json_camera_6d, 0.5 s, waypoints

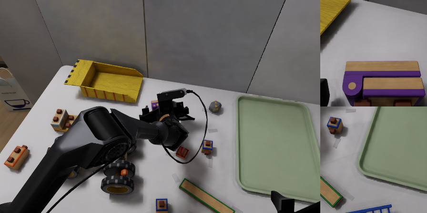R 276 174 471, -7 -12 99, 100 -6 6, 100. L 1 -1 853, -18 -36 92, 98 -17 13, 89. Camera 693, 0 -62 -78
{"right": {"position": [0.276, 0.174, 0.471], "rotation": [-0.057, -0.991, -0.122, 0.996, -0.065, 0.059], "gripper": 0.100}, "left": {"position": [0.001, -0.001, 0.853], "rotation": [-0.107, -0.918, -0.383, 0.978, -0.167, 0.126], "gripper": 0.089}}

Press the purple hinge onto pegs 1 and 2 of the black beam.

{"right": {"position": [0.276, 0.174, 0.471], "rotation": [-0.057, -0.991, -0.122, 0.996, -0.065, 0.060], "gripper": 0.100}, "left": {"position": [0.002, -0.003, 0.863], "rotation": [-0.090, -0.925, -0.370, 0.984, -0.141, 0.113], "gripper": 0.049}}
